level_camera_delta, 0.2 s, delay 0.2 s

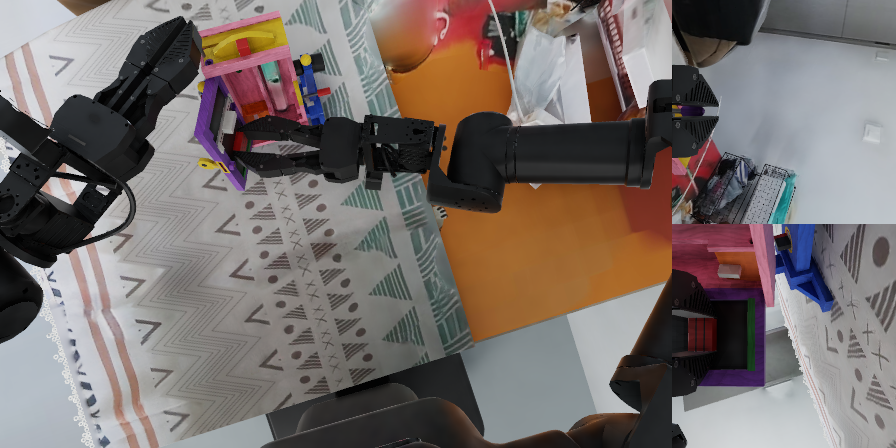R -131 666 115, -99 13 8, -12 -29 -95, 32. L -164 494 207, 51 22 83, 86 -22 -46, 9. Camera 808, 1 100 -1, 100 -1 0

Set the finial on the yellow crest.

R500500500500500500468 L503507497501500499491
